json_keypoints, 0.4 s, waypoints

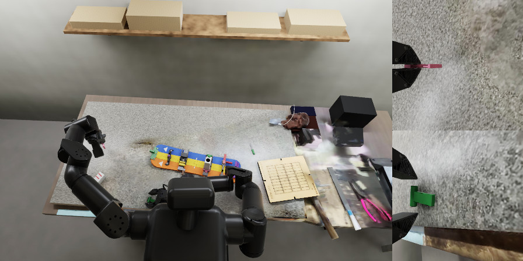R 212 241 22, 13 69 -71, -98 18 0, 52. L 532 573 80, 30 15 -94, -44 90 0, 6. Camera -151 -37 1344, 53 2 -85, 5 -100 0
{"right": {"points": [197.2, 158.0, 107.4, 247.5, 234.4, 21.9, 177.1, 247.2, 21.8]}, "left": {"points": [495.5, 555.6, 193.1, 526.3, 585.0, 80.2, 537.5, 561.8, 80.2]}}

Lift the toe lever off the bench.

{"right": {"points": [196.4, 158.8, 106.6, 220.4, 240.1, 21.0, 200.7, 243.5, 21.1]}, "left": {"points": [495.6, 555.7, 193.1, 527.7, 582.4, 80.2, 536.4, 564.4, 80.1]}}
